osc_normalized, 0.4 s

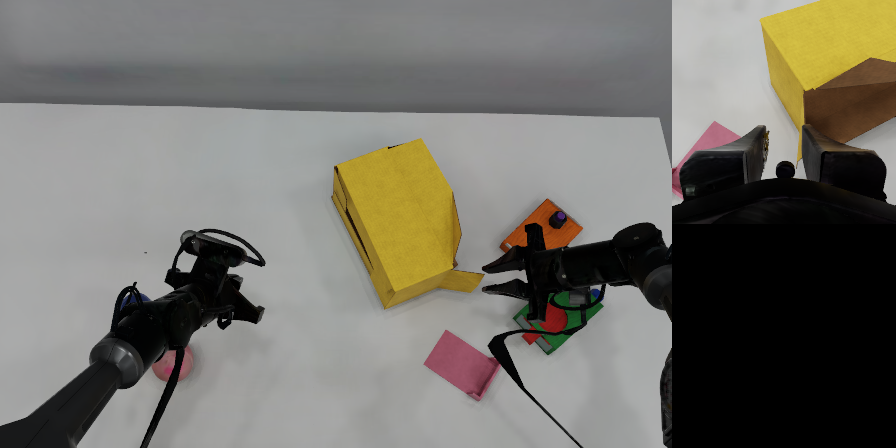R 357 -199 158, 8 69 -72, 100 -7 5, 25. L 337 191 173, 52 -24 -82, 40 92 -1, 0. Camera 37 43 1065, 41 0 -91, 2 -100 1

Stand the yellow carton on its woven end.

[-0.015, -0.021, -0.171, 0.032, 0.061, -0.045, 0.50, 0.000, 0.000, 0.000, 0.000, 0.000, 0.000, 1.00]
